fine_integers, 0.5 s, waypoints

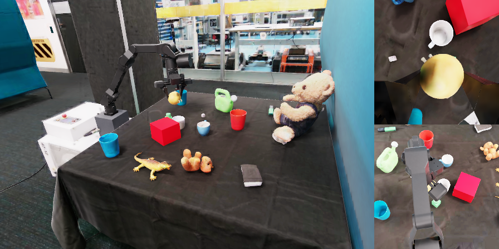R 443 32 138, 9 -15 -98, -74 -67 3, 57. Camera 1005 -913 536, -42 79 -46, 90 44 -7
44269,3208,13823,27745,-12297,2217,5735

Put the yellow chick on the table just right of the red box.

47904,-13422,14279,31117,-3806,4346,5247
